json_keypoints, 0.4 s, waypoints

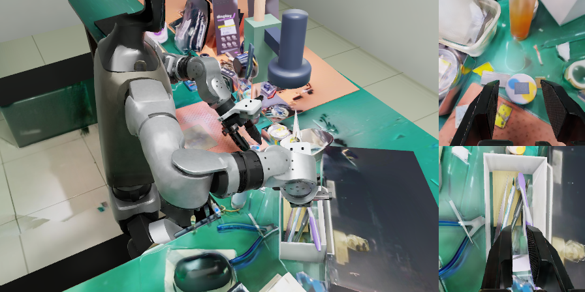R 246 -261 103, 32 33 -89, 89 -42 17, 13. L 248 -28 50, 42 -56 -71, -80 -60 0, 41. Camera -66 -723 731, 23 71 -67, 95 -32 -2
{"right": {"points": [207.9, -300.2, 209.1, 231.7, -253.6, 99.9, 261.2, -267.5, 105.3]}, "left": {"points": [197.5, 39.1, 135.5, 223.5, -46.8, 50.2, 272.6, -9.8, 50.1]}}

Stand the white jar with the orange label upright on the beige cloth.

{"right": {"points": [207.9, -300.3, 208.9, 232.0, -253.7, 99.7, 261.2, -267.6, 105.2]}, "left": {"points": [199.3, 39.1, 114.9, 224.3, -47.3, 29.3, 274.7, -9.5, 29.1]}}
